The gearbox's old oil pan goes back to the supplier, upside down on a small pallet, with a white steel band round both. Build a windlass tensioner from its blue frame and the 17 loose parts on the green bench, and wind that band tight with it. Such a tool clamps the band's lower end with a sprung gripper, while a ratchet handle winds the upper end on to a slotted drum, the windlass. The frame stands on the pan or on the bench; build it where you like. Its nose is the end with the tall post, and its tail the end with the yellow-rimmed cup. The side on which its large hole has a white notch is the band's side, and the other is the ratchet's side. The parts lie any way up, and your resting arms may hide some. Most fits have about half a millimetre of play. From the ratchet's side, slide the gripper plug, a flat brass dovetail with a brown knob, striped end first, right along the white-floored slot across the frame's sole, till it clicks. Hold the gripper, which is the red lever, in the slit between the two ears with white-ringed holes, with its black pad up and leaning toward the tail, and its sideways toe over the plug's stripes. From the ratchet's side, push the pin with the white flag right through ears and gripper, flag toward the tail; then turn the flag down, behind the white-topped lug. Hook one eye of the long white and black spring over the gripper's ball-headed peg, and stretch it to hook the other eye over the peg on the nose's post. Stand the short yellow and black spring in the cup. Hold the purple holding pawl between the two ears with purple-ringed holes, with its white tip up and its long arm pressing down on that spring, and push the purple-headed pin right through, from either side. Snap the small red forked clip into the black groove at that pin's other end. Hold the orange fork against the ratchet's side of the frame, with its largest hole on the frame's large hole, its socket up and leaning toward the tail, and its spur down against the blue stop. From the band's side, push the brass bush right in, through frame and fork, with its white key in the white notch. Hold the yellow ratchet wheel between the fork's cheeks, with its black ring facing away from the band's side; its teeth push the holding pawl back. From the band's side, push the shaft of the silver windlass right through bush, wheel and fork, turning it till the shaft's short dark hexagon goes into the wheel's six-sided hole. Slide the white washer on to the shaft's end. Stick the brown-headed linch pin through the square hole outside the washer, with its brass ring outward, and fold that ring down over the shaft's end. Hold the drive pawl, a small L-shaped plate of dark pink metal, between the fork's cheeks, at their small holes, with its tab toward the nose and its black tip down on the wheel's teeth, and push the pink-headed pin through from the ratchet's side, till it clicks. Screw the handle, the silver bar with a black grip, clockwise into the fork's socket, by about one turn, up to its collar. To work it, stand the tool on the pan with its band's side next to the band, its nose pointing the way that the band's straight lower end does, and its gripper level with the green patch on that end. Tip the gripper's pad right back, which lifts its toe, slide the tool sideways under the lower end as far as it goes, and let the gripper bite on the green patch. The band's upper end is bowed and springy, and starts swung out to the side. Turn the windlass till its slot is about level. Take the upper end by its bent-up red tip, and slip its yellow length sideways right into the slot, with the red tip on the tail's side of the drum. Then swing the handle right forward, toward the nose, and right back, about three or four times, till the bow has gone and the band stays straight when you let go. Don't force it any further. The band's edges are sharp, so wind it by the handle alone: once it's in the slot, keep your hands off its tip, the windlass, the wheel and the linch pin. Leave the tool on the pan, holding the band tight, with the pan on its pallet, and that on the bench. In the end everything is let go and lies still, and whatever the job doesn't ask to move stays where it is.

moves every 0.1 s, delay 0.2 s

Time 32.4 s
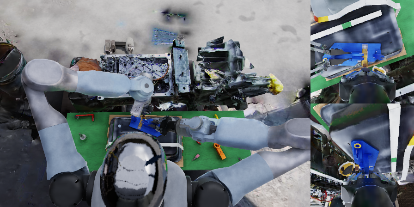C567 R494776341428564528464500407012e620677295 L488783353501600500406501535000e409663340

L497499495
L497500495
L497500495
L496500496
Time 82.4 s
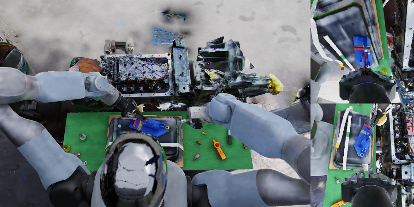C567 R534750336472594519488477596013e593619265 L489764342564574478532500595006e392643320

R478499509508482502490
R479501510508483503490
R479502512509483504490
R480504511508484504490
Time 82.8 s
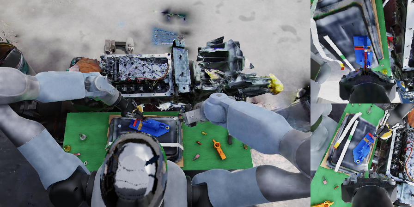C567 R525750340464591522464465586013e594621270 L489764342564574478532500595006e392643320

R480504511508484504490
R480506511508484505490
R481508511508484506490e513520524
R481510512507484507490e514523526
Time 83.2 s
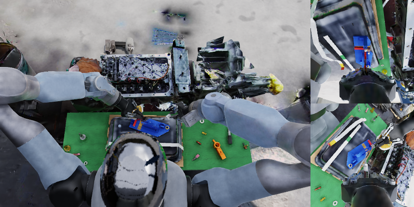C567 R516752344453585523447452570013e597626278 L489764342564574478532500595006e392643320

R481511513507485507490
R482513513507485508490
R482514512507485509490
R483517514507486510490
